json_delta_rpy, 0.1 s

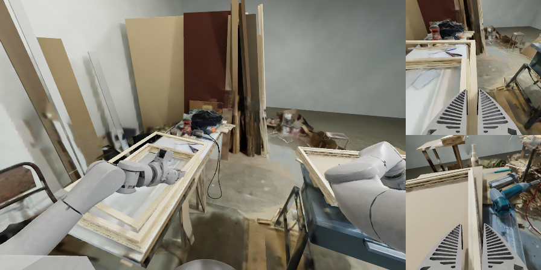R 211 -813 48, -2 -74 -67, -97 19 -17, 44. L 384 125 58, 74 -35 -58, -42 -91 0, 22. Base. Camera -235 25 575, 89 0 -45, 0 -100 1

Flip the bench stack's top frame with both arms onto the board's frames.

{"right": {"position": {"x": -0.6, "y": -0.3, "z": 0.2}, "grip": 0.38}, "left": {"position": {"x": -5.0, "y": -9.0, "z": 9.0}, "rotation": {"roll": -0.7, "pitch": -0.5, "yaw": -2.1}, "grip": 0.00}}
